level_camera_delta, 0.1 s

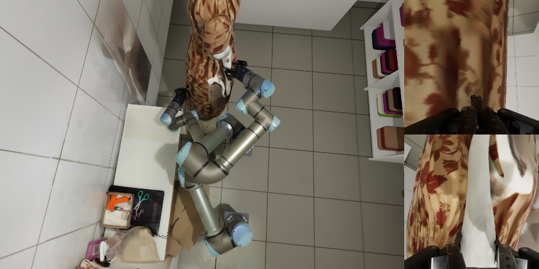R 144 1062 621, -53 48 70, -76 10 -65, 39. L -101 1348 622, 43 24 87, -90 0 44, 0. Camera 1454, 0 98 20, 100 0 0

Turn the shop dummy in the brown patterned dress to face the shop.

R500500500500500500461 L501498501500500500499
